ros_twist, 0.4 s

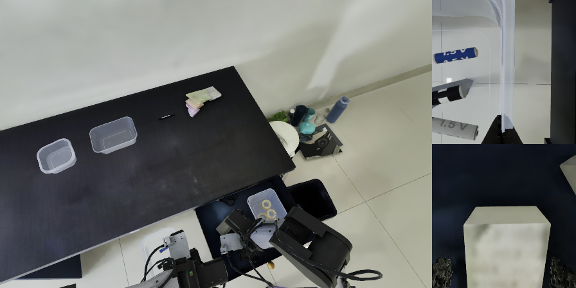R 182 -95 -126, -1 10 -99, 99 16 1, 70. L 129 112 27, 37 17 -91, 35 -93 -4, 2. Camera 77 14 832, 49 -2 -87, -3 -100 1

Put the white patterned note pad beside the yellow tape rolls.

right_twist: {linear: {x: -0.002, y: -0.001, z: -0.002}, angular: {x: 0.00, y: 0.01, z: 0.03}}
right_gripper: {position: 0.056}
left_twist: {linear: {x: 0.000, y: 0.000, z: 0.000}, angular: {x: 0.00, y: 0.00, z: 0.00}}
left_gripper: {position: 0.000}
